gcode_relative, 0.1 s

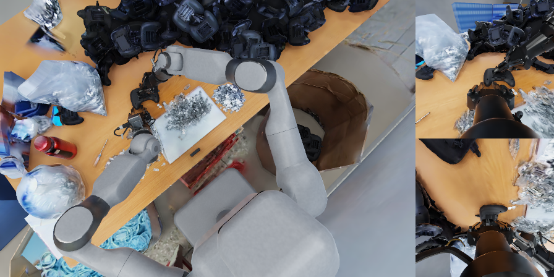R 692 -70 751, 30 54 -79, -93 34 -13, 10. L 656 -19 743, 73 -25 -64, -32 -95 0, 30. Camera 173 -7 1906, 15 -13 -98, -65 -76 0

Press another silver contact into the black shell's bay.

T1 G91 G1 X-0.4 Y-1.0 Z4.7 A0.0 B0.0 C0.0 S11.6
T2 G91 G1 X0.0 Y0.0 Z0.0 A0.0 B0.0 C0.0 S20.2
